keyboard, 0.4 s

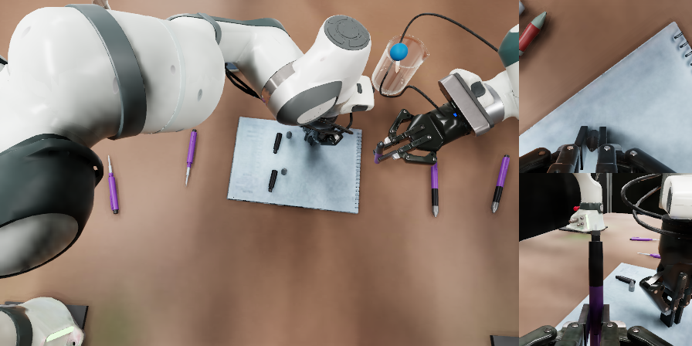R 259 640 269, -88 30 -35, -37 0 93, 14. L 128 727 347, 1 100 -1, 73 -1 -68, 14. Camera 748, 0 94 33, 100 0 0

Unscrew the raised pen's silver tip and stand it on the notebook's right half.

R> x14 L> z15
